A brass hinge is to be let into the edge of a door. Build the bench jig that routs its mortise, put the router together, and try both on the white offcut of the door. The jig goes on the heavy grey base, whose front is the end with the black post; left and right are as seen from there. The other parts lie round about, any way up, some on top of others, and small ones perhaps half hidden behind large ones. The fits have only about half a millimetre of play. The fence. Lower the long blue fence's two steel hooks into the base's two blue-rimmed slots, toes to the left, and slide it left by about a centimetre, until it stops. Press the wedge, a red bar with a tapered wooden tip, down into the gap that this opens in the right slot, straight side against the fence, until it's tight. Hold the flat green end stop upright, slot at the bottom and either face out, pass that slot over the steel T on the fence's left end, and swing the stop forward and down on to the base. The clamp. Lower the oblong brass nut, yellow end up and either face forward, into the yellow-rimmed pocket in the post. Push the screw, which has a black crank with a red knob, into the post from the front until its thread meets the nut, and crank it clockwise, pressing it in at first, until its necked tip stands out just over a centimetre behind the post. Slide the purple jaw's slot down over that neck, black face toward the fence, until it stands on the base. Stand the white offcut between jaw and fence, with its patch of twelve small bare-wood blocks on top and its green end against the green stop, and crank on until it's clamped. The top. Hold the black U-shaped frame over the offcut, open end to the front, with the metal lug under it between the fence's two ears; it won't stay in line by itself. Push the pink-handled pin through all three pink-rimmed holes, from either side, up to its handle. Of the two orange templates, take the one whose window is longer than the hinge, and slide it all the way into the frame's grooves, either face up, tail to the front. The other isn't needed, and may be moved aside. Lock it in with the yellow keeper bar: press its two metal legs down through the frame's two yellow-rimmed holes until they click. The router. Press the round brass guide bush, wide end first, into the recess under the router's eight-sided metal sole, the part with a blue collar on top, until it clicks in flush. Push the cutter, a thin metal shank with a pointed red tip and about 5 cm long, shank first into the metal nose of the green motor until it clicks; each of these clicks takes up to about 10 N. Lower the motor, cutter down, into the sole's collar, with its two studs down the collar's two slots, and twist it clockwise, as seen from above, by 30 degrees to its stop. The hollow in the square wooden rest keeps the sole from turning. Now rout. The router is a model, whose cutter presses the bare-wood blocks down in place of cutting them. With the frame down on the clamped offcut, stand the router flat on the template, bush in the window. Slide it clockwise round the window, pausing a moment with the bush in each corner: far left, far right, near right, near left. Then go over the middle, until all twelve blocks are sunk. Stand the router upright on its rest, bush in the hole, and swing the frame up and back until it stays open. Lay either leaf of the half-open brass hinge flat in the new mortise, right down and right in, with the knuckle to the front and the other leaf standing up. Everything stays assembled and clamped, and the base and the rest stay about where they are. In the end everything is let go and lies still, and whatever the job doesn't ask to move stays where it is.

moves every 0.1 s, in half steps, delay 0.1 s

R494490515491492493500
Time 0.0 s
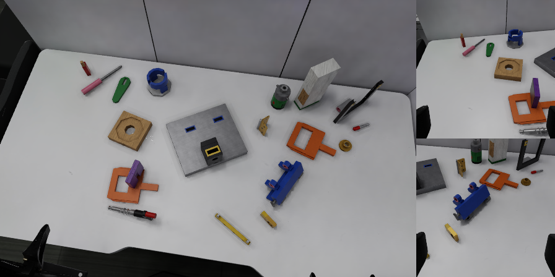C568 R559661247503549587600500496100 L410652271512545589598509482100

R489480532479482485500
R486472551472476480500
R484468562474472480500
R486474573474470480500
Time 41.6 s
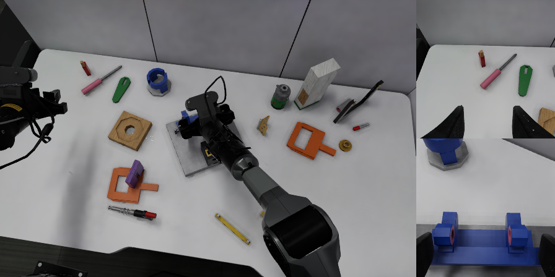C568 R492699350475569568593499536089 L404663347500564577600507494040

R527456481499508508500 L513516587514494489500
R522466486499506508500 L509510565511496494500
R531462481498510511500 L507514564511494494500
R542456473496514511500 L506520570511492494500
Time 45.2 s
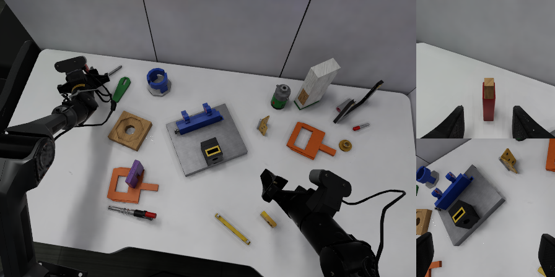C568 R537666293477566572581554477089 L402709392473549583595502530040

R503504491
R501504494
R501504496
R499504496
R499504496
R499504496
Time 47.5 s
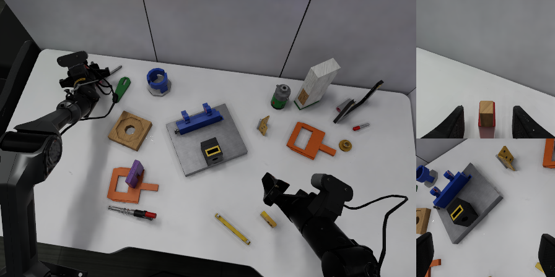C568 R538667292477566572581554476089 L400712399471548583595502532040

L496506503
L498506500
L498506498
L498506498
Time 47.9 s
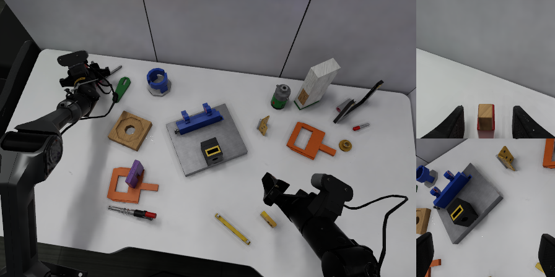C568 R538667292477566572581554476089 L400712400471548583595503532040

L498506498
L498504498
hold
hold
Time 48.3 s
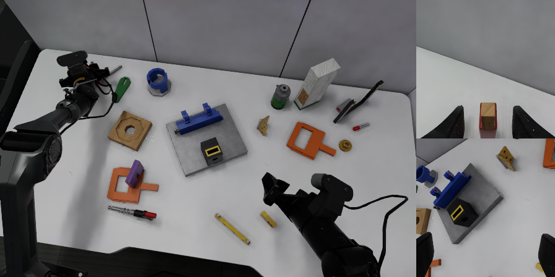C568 R538667292477566572581554476089 L400713400471549582595502532040

L502500500500502500460
L500500500500500500460
L500500500500500500476
L500500500500500500490
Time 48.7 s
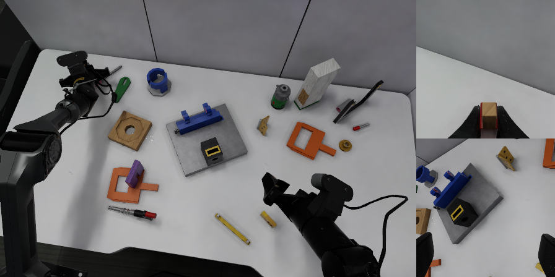C568 R538667292477566572581554476089 L400713400472549582595502531011

L500500500500500500490
L500500500500500500490
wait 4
L502480498
L501460496
L513444467
L525434441
L532448424
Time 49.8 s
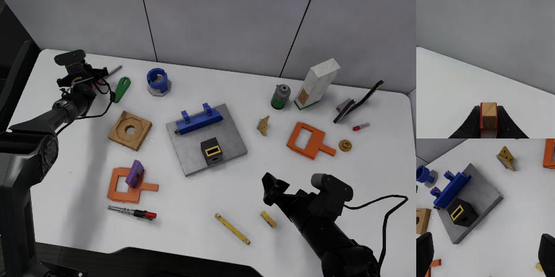C568 R538667292477566572581554476089 L400709396472551581595503531011

L535464421
L533478421
L529482420
L526480425506500501490
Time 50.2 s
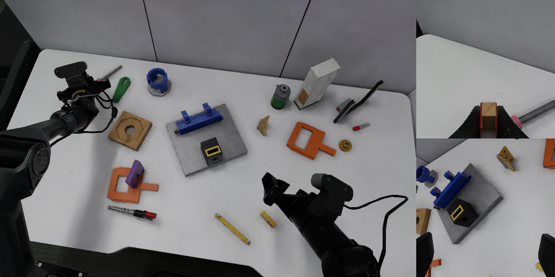C568 R538667292477566572581554476089 L405706382472552581595503531011

L523478433506502501490
L518478450506502501490
L514490463508502501490
L511498472508502501490
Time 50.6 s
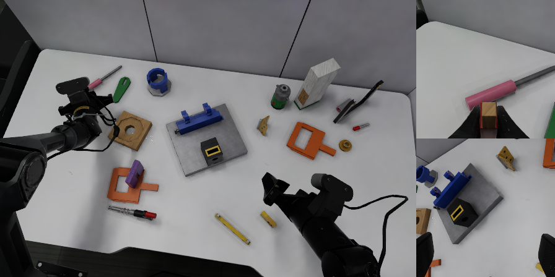C568 R538667292477566572581554476089 L408706371473552581595503530011

L510502478508502501490
L508496487506502501490
L508498497506500501490
L504502501
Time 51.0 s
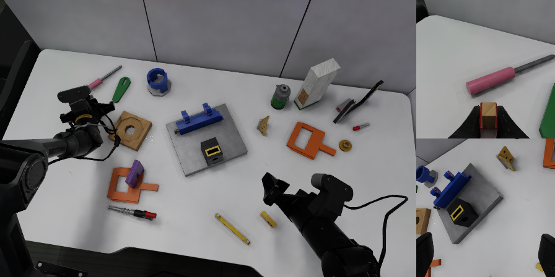C568 R538667292477566572581554476089 L409708367474551582596502530011

L504506501
L504512501
L504514501
L504514501
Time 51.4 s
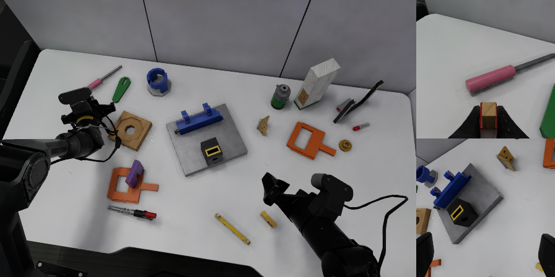C568 R538667292477566572581554476089 L409709367473551582595502530011

L504508501
L504500501
L505496503
L504496501
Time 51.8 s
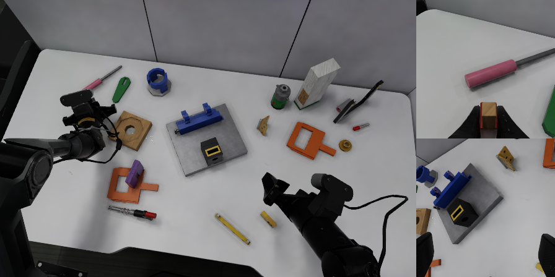C568 R538667292477566572581554476089 L409711367473551582595502530011

L504496501
L504496501
L502496502
hold
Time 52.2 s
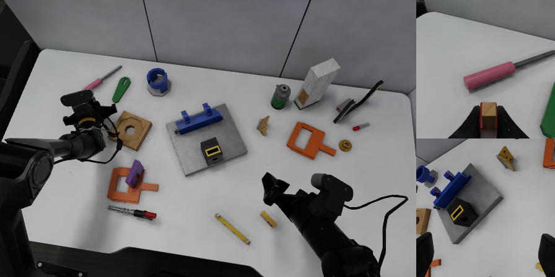C568 R538667292477566572581554476089 L410711367473550583595502530011

hold
hold
hold
L500506500500506502490
L500510500500510502490
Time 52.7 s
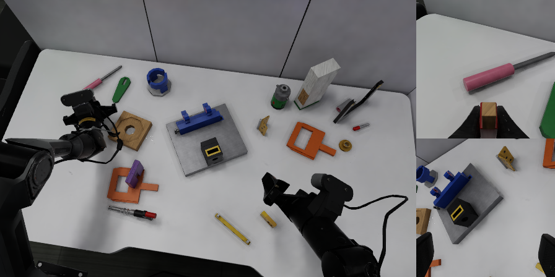C568 R538667292477566572581554476089 L410710367473549583596502529011

L498514500500508502490
L494512501
L492510501
L492506499
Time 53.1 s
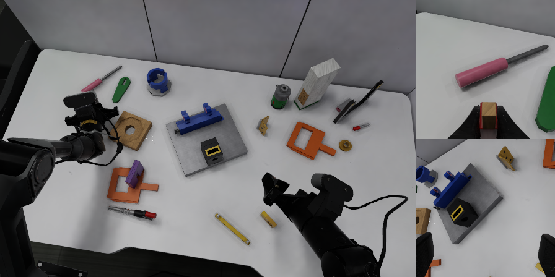C568 R538667292477566572581554476089 L411713367477549584597503525011

L492504501
L492504501
L492502499
L492502499
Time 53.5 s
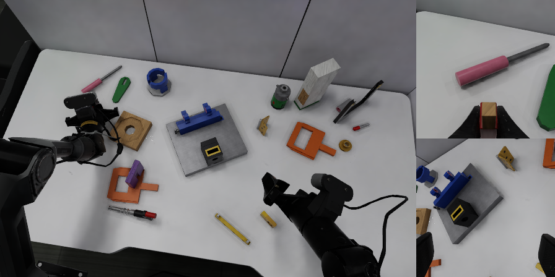C568 R538667292477566572581554476089 L411713367477549584597503525011

L492502499
L494502499
L492502499
L494502499
L494502499
hold
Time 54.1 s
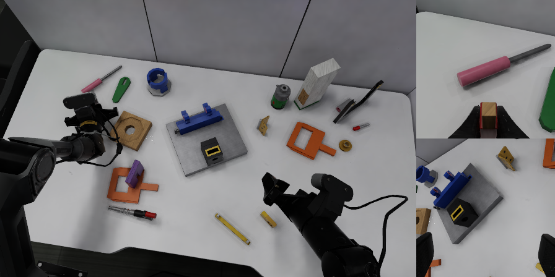C568 R538667292477566572581554476089 L411713367477548584597503525011

hold
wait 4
L500500500
L500500500500500500514
L500500500500500500509
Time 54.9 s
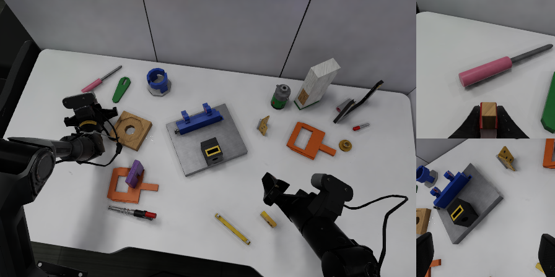C568 R538667292477566572581554476089 L410713367477548584597503525012

L500500500500500500506
hold
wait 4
L504492489
L509484478
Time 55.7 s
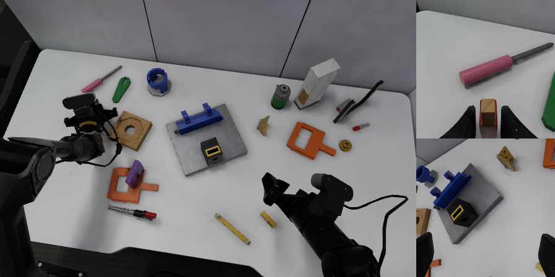C568 R538667292477566572581554476089 L410714367476549584597503525020

L513480467
L513470469
L511472482
L510480484506496499519
